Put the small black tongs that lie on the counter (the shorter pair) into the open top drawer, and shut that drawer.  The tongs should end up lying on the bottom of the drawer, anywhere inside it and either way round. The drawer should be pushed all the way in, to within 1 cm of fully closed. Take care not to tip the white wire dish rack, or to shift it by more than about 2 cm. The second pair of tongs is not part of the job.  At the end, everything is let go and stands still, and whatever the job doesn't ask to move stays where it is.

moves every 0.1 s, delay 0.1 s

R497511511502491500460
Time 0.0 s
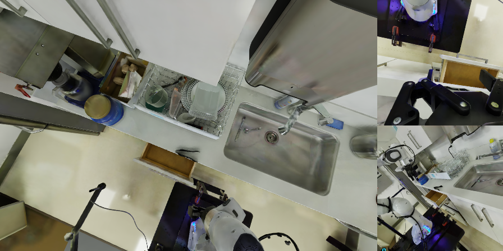C581 R518660183484597484403487519086e518594075

R493521523503483500460
R490533535505474499460
R488541541505468499460
R489545544505465498467
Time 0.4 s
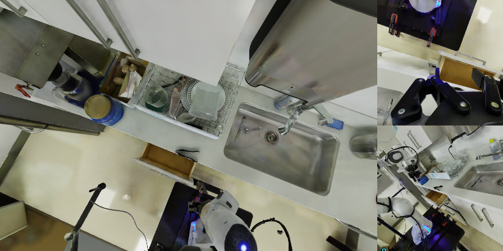C581 R515666190487598486401486499055e520591080

R489545545505464498477
R490544545505464498487
R490543545506463498500
R490543546506463498500
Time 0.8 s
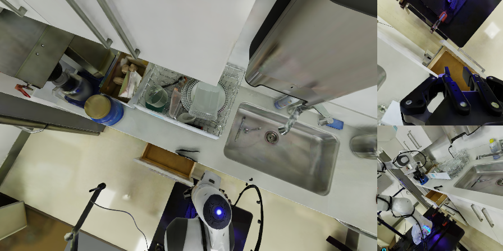C581 R511681205493599489409489459032e524586095

R490543546506463498500
R489544546506463498500
R488545547506463498500
R488549549506463499500
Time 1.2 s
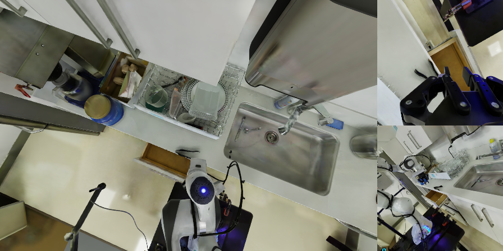C581 R507695216498600494430494429032e524583110

R488552549506463499500
R490552544505467499500
R491550539504471499500
R494533528503480499500
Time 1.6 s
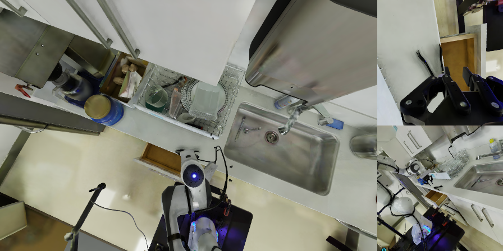C581 R504710227499600498455498411032e524583125

R497517520502488499500
R499504513502493499500
R500496510502496499500
R500495508502497499500
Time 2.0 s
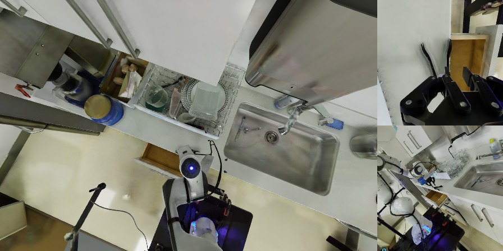C581 R504714229500600499461499408032e524584132

R500495506
R501497504
R501498502
hold
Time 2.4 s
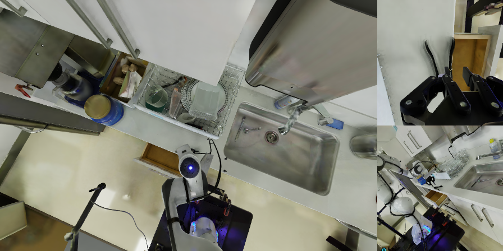C581 R504713231500600500462500407032e523584132

hold
hold
R501514500500501500500
R502525500500502500500
R502533499
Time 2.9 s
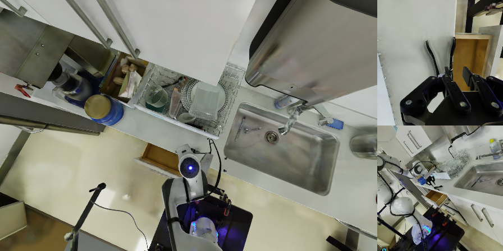C581 R504714231500600500463501407032e523585133

R503536498
R503533498499503500500
R503527498499503500500
R503521498500503500500
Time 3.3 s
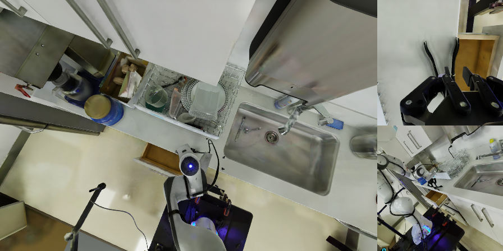C581 R504724231500600500463500407032e523586139

R503517498500503500500
R503515498500503500500
R504514497500503500500
R504514497500503499500
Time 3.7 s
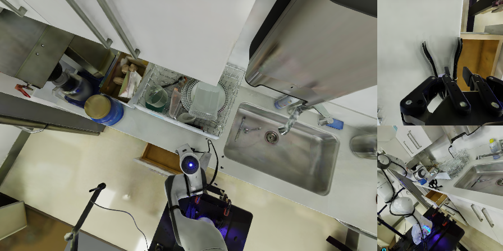C581 R503727232500600500463500407032e523587142

R504514496500503499500
R503511496500504499500
R503508496500504500500
R503505497500503500500
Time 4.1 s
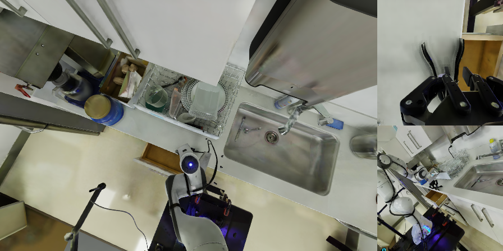C581 R504729232500600500463500407032e523588144

R503504497500503500500
R503503496500503500468
R503503496500503500468
R503503496500503500471
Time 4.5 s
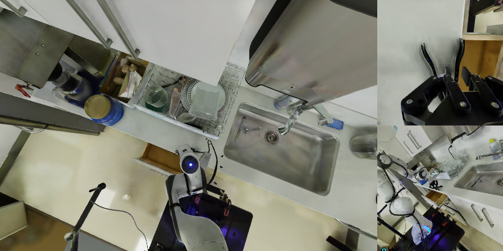C581 R504730231500600500461500408013e523588144

R502502497500502500481
R501501499500501500491
R501501499500501500494
R501501498500500500494
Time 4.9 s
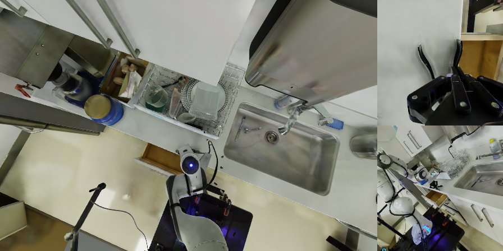C581 R504730231500600500460500408006e523588144

R501501498500500500494
R501501498
R501501498
R501501498
R501501498
R501501498
R501501498
R501501498
R501501498
R501501498
R501501498
R501501498
R501501498
R499486495499501500494
R497472492499502500494
R483459486499508500494
R468449480499513500494
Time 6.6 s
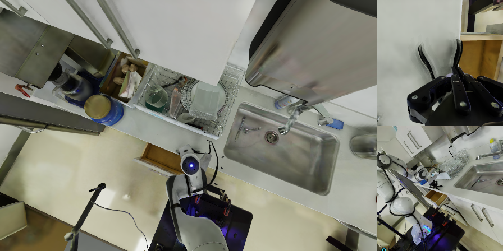C581 R503726231500600501456501410006e522587140

R448456475499517500494
R435469472499520500494
R430488471499521501494
R430502472498521501494
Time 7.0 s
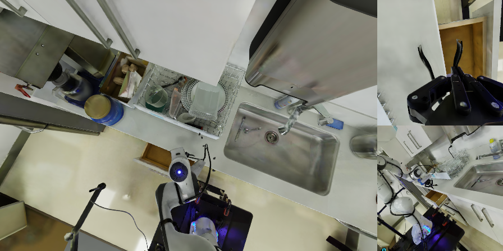C581 R486719225501600502439502421006e520585134

R443513477498518501494
R453520485498515501494
R470516494499509500494
R482511500499505500494
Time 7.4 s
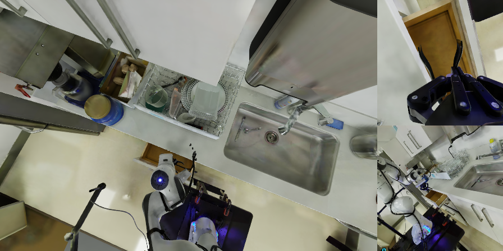C581 R474723218500600500428500430006e518586135

R490504504
R492499506
R492496506
R492496506
